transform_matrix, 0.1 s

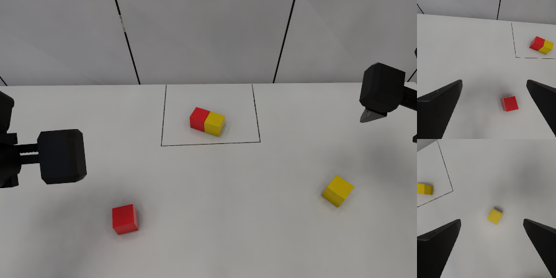R 345 -297 210, 31 11 -94, -31 -93 -21, 86. L 300 237 218, 66 -1 -75, 4 -100 5, 86. Camera 73 -5 538, 62 0 -79, -2 -100 -1
right matrix: 0.898 -0.310 0.312 0.345 -0.359 -0.927 0.112 -0.297 0.254 -0.213 -0.943 0.210; gripper: 0.086
left matrix: 0.751 0.039 0.660 0.300 0.061 -0.998 -0.010 0.237 0.658 0.047 -0.752 0.218; gripper: 0.086

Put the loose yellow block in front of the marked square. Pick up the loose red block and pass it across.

right matrix: 0.865 -0.500 0.050 0.343 -0.500 -0.847 0.180 -0.293 -0.048 -0.181 -0.982 0.154
left matrix: 0.783 0.042 0.621 0.279 0.060 -0.998 -0.008 0.206 0.620 0.044 -0.784 0.160
